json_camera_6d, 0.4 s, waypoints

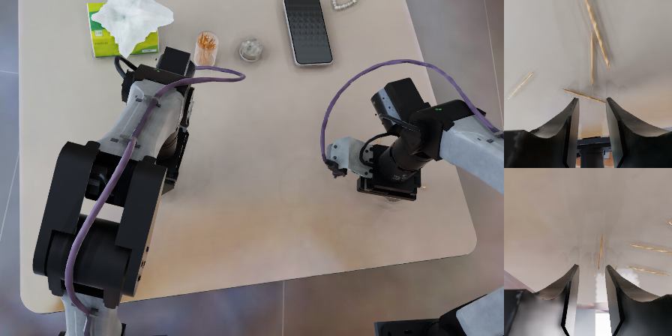R 253 38 939, -17 37 91, 11 -91 39, 29. L -171 32 863, -20 40 90, 96 26 9, 29. Camera 859, 18 -35 -92
{"right": {"position": [0.253, 0.038, 0.939], "rotation": [-0.979, -0.169, -0.115, 0.111, -0.912, 0.394], "gripper": 0.029}, "left": {"position": [-0.171, 0.032, 0.863], "rotation": [0.198, -0.879, 0.434, 0.960, 0.263, 0.093], "gripper": 0.029}}

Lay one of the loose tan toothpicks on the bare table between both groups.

{"right": {"position": [0.252, 0.037, 0.957], "rotation": [-0.975, -0.184, -0.123, 0.126, -0.919, 0.373], "gripper": 0.028}, "left": {"position": [-0.171, 0.028, 0.882], "rotation": [0.207, -0.896, 0.393, 0.960, 0.263, 0.094], "gripper": 0.028}}
